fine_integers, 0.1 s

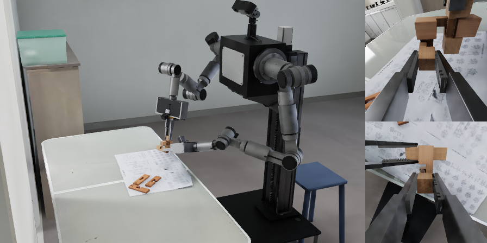R 403 -7 146, 18 14 -97, 45 -89 -5, 18. L 424 35 99, 50 -80 -33, -86 -43 -27, 18. Camera 950 1674 864, -32 -88 -34, -94 35 0
40309,-720,14590,-29444,-6959,-3252,1767,42391,3504,9917,18169,-13773,15079,1771

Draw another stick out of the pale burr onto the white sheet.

40305,-707,14602,-29448,-6957,-3256,0,42583,4367,9383,18328,-13557,14962,0
